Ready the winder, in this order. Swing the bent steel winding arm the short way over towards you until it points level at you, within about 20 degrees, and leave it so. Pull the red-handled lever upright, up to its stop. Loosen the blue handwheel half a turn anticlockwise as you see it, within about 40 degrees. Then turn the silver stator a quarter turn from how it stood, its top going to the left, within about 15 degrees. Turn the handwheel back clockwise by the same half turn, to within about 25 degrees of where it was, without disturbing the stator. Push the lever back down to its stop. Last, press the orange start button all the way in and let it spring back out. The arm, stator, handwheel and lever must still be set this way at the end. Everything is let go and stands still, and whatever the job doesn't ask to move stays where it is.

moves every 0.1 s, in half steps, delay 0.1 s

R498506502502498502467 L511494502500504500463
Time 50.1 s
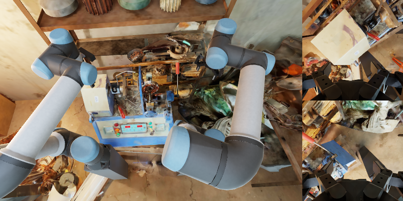C562 R568684386500600499578500438085 L411685375500600497580498440085

R497510507505494503467 L519488507500508502463
R495514507507492505469 L528484508502512502466
R495516507505492505484 L528484508502512502481
R495518505505494505500 L527484506500512502500
R495520507505494505500 L526484508500512502500
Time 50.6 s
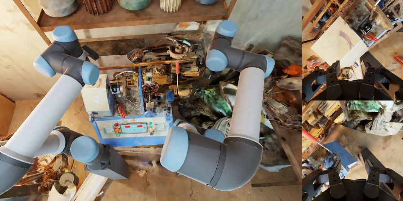C562 R567685388497600503581504442052 L416682377500600498576499435048

R495520505505494505500 L526486508500512502500
R493518505505494505500 L526488508500512502500
R493518505505494505500 L528490508500512502500
R493518507507492505500 L528490508500514502500
R495518507505492505500 L530490507500514502500
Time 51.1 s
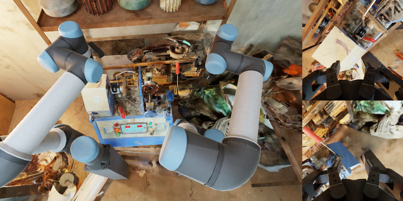C562 R566688390493599508584510446052 L422679379498600499569501428048

R493518505505492505500 L530490507500512502500
R493518505505494505500 L530490507500512502500
R493520505505494505500 L528490508500512502500
R495518507505492505500 L528492508500514502500
R493518507505492505500 L530494507502512502500
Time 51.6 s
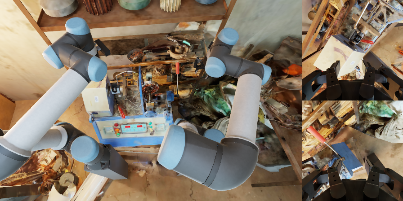C562 R565691392489599513586516452052 L429676381497600501562502422048

R493518507507492505500 L530496507502514502500
R493518507505494505500 L530494509502514502500
R493518507505492505500 L530494509501514504500
R493518507505492505500 L532492509501512504500
R493518507505492505500 L530494509500512502500
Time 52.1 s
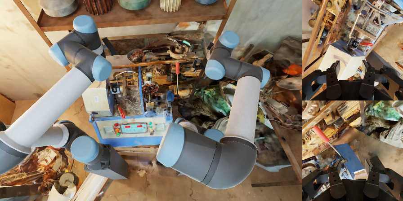C562 R564694394485597517588521458052 L436675383496600503554504416048

R493518507505494505500 L530496509500514502500
R493518509505492505500 L530498509500516502500
R493518509507492507500 L532498509503516504500
R493518509507492507500 L532496509502514502500
R493518507505492507500 L532496509502514502500
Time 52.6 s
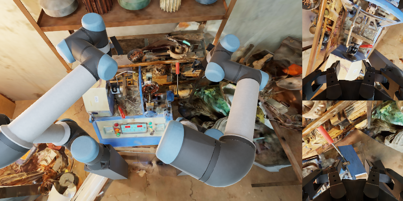C562 R562696397480596522590527465052 L443673385495600504544506410048

R493518507505492505500 L530496509500514502500
R493518507505492505500 L530500509501516504500
R491518510505492505500 L532500509501518504500
R491518510505492507500 L532502509503520504500
R491518510505492507500 L532500511502518502500
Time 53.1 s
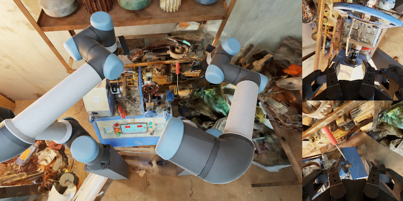C562 R561698399475594525591531472052 L449673387494600506534508406048

R493516507507492507500 L530502511502518502500
R491516508505492505500 L530502509502520502500
R491516510505492505500 L530504509503522504500
R491518510505492505500 L532504509503522504500
R491518510507492507500 L532508511503520504500
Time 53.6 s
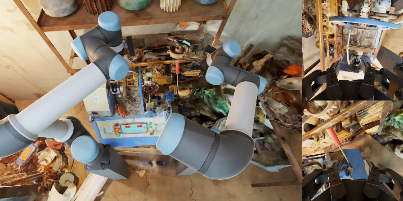C562 R559700403469591529591537480052 L456673390494599510518511402048

R491516508507492507500 L530512511502518502500
R491516510507492507500 L528514512500516502500
R491516510505490507500 L526518510500510502500
R491516510505490507500 L524522508
R491516508505490507500 L519528507
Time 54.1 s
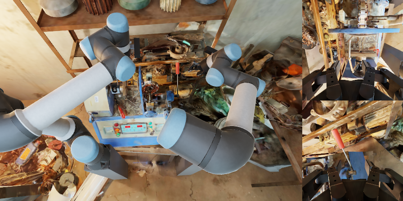C562 R558703405463587532590542489052 L463675392494599512506512401048

R491516510507492507500 L515532506
R491516510507490507500 L507536505
R491514510507490507500 L503538504
R491514510507490507500 L498540502
R491516510508490509500 L498540502
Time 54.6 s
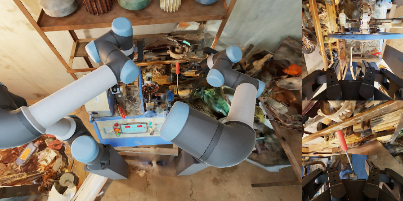C562 R556704408457583534588547499052 L466681394494599512506513401048

R491516510508490509500 L498540502
R491514508507490507500 L496538503
R491514506505492505500 L494534501
R493514505505492505500 L495522497500500502470
R493514505505492507500 L496512490502500502470
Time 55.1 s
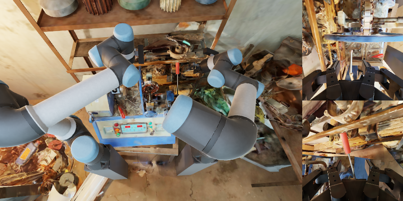C562 R555706411450579536586550509052 L466687395494599513506513401046

R493512505507492507500 L498504488504500501473
R493512505505492507500 L496504487504500501488
R493512505505492505500 L498502486506500501500
R493512505505492505500 L497502484506500501500
R491510508507492507500 L498502478511500502500
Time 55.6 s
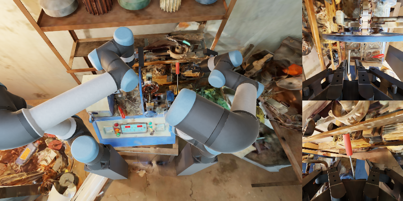C562 R554707413445575537583553516052 L466688393493599516506516401018

R489512508510490509500 L497502472512500502500
R489514508510488511500 L498502466516500501500
R489514508510486509500 L498502466516500501500
R489514508508488509500 L500504465516500501500
R489512510507490507500 L501506467514500502500
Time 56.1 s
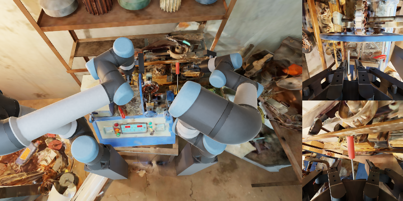C562 R552709415438569537578556527052 L466687387493596526506527404018

R489512510508490509500 L498508466514500502500
R489512508507490507500 L498510466517500503500
R489512508509490507500 L498512466517500503500
R489510508507492507500 L499512468515500504500
R489512510505494505500 L497514470514500502500
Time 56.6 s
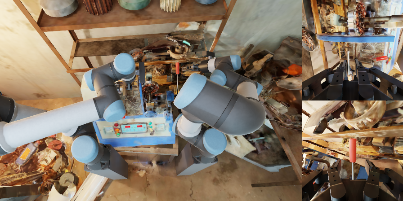C562 R549711418431562537572557538052 L467688380492591540506540409018

R487512508 L497518470516500501500
R487512508 L497520470516500501500
R487512506 L497520468517500503500
R487512506 L497518470515500504500
R487514506 L497522472517502503500
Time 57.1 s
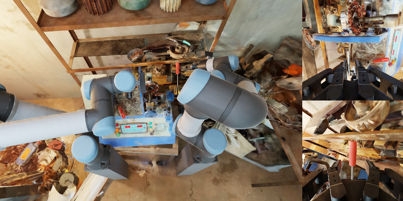C562 R547713420430561537571557541052 L467690373491585551506552415018

R485514505 L498524476514500502500
R485516505 L496528476517500503500
R485514505 L496526476517500503500
R485516505 L496526476517502503500
R484514503 L498528478516500501500
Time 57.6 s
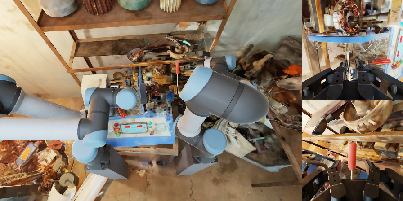C562 R545715423430561537571557541052 L467695368491578562505562422018

R484516503 L497530480516500501500
R484514503 L497532482516500501500
R484516503 L497530482517500503500
R484516501 L497530484517500503500
R484516501 L496530487517500503500
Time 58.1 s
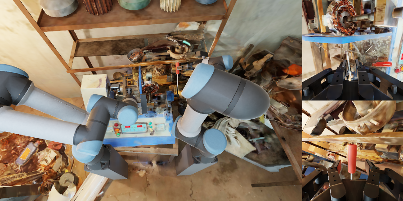C562 R543717424430561537571557541052 L468700363490569571504572431018

R484516501 L496532490514500502500
R486514500 L497530492514500502500
R488514498 L497528494512500502500
R488512498 L497524494513500504500
R488512498 L497524494511500504500
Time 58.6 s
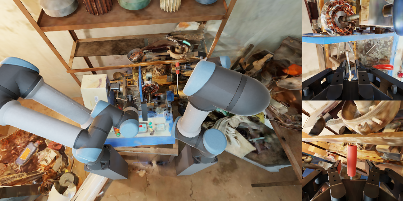C562 R540719426430561537571557541052 L468706361490561578504579439018

R488512498 L497522494511500502500
R491510497 L496516499506500501500
R491510497 L496514501507500503500
R491510497 L496514501507500503500
R491510497 L496516501507500503500
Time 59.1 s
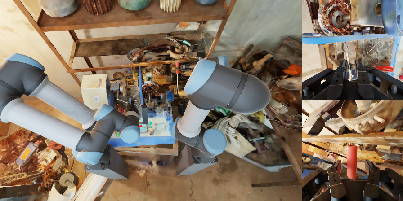C562 R539720426430561537571557541052 L468709360489557582504582443018

R491508497 L496516501507502503500
R493508495 L494514501507502503500
R491508495 L496514501507500503500
R493508497 L496512501
R493508497 L496512501505500503500
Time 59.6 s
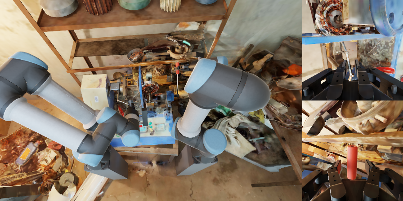C562 R538721426430561537571557541052 L468711360489553584504585447018

R493508497 L494510501
R493508497 L496510503506500501500
R493508497 L496510503
R495508497 L496510501
R493506495 L496510501503500504500
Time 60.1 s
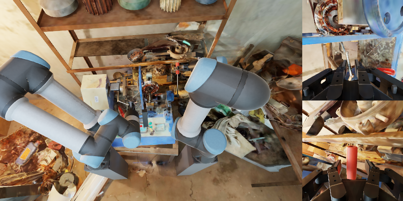C562 R538721427430561537571557541052 L468713360489551586504586449018

R493506495 L496510501505500503500
R493506495 L496510503
R493508497 L496508501504502501500
R496506499 L496508501
R496506499 L496510501504500501500
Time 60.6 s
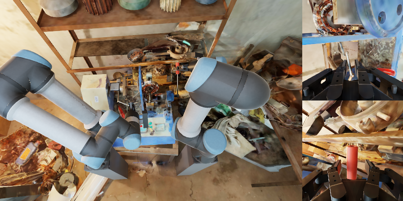C562 R537722427429561537571558541052 L468714359489549587503587451018

R495504497 L494510503
R495504497 L494508503
R495504497 L496506503
R498504498 L496504503
L496504503
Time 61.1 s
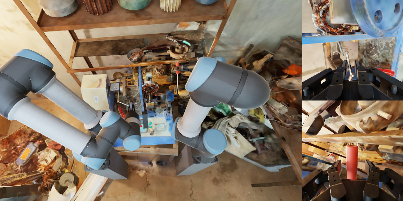C562 R537722427429561536571558541052 L468715359489548587503588452018

L496502501
hold
hold
hold
hold
R498498500500500500478 L502494489
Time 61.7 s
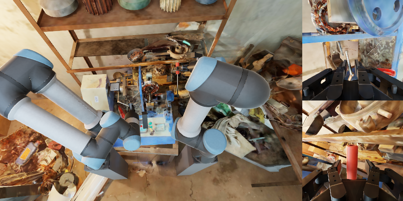C562 R536723427429561536571558541052 L467715359489547587503588453018

R498496500500500500478 L503490479
R496492499500500498479 L504484473
R497490496500498498495 L504484473
R497490496 L506484473503500493500
R497490496502496500500 L508484472504498487500
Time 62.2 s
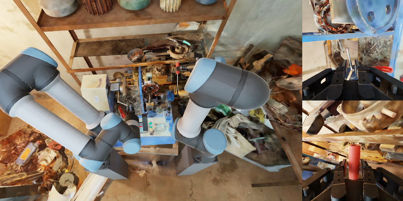C562 R536722426429561535571558540030 L467713355489547588502588453018

R501480492505494495500 L510484472506494473500
R502474486507488493500 L510484472506490463500
R504470485507486493500 L510486472507490458500
R502474488505488495500 L510488476506492465500
R504474485505488493500 L512490476508492462540
